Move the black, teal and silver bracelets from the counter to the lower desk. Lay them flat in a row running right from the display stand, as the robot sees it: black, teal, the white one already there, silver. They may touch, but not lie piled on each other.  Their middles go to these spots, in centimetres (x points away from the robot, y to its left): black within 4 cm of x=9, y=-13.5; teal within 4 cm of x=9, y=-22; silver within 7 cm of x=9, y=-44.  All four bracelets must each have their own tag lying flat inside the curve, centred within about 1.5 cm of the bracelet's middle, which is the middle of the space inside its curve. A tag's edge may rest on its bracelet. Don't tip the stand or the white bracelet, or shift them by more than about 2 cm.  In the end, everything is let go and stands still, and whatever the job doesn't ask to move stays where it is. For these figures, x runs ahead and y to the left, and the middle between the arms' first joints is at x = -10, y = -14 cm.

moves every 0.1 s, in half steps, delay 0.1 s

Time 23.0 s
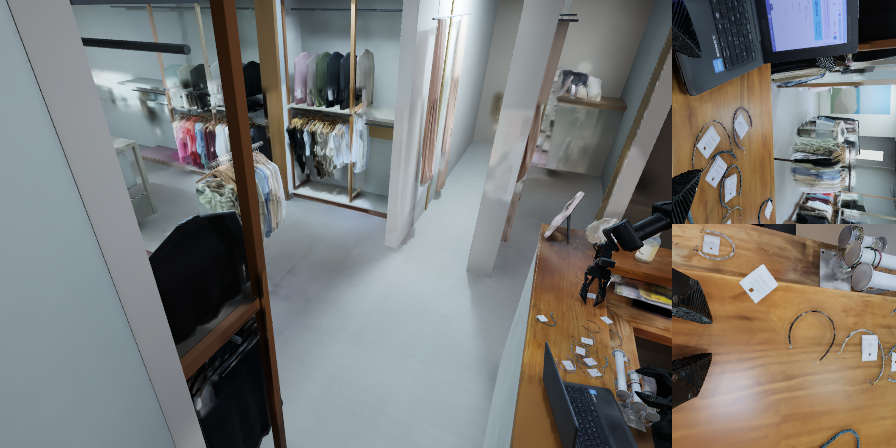C531 R776789562477587456412501547029e870703601 L741777458421527555557499582095e860722385

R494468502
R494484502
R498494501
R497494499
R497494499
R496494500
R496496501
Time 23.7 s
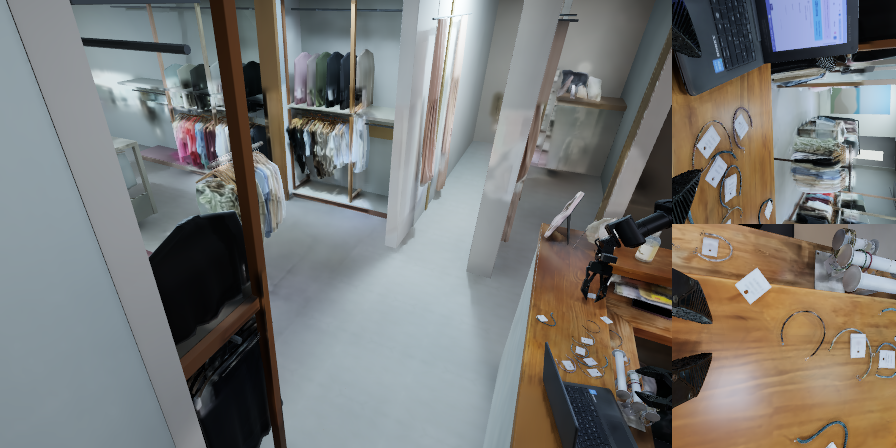C531 R776786562476587456412500547029e871702600 L741777458421527555557499582095e860722385

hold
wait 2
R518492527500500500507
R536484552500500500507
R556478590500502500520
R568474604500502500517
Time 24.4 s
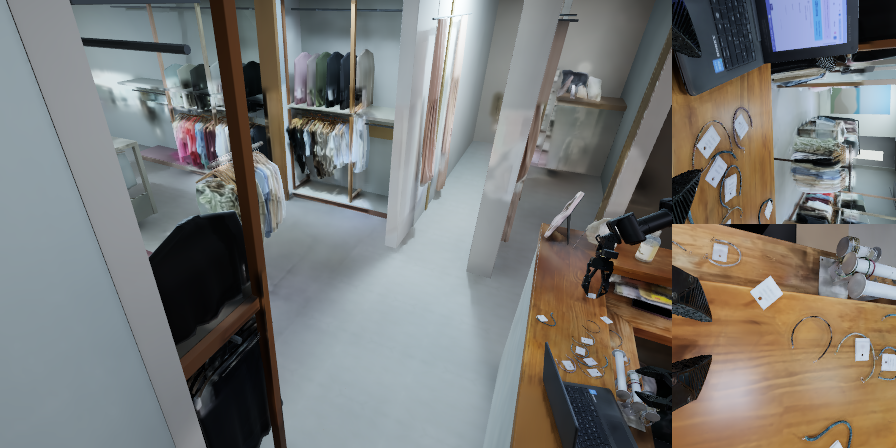C531 R782782570477586454411500545038e877699599 L741777458421527555557499582095e860722385

R566478605502506499522
R558482591502504499515
R534492551502502499509
R513500521
R502502499
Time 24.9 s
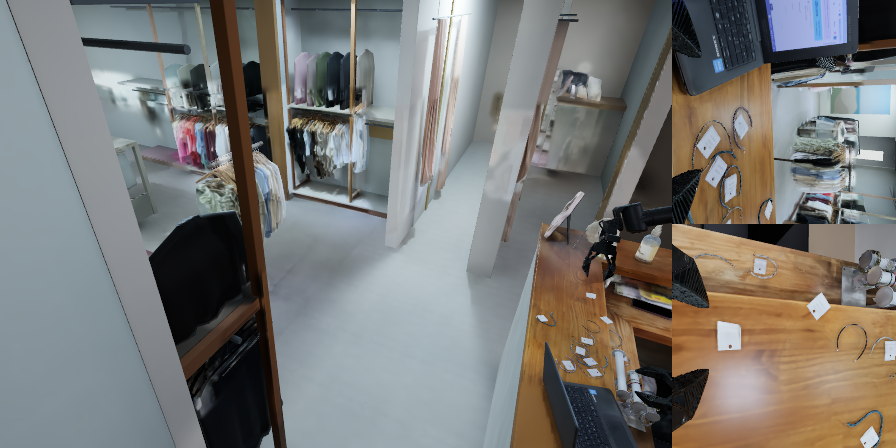C531 R792778587476586455412500547059e887695596 L741777458421527555557499582095e860722385

R502504499
hold
R502504499
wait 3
R494522485500504500500
R487544473500506500500
R488556460499504498500
R488558460499506498500
R494544468
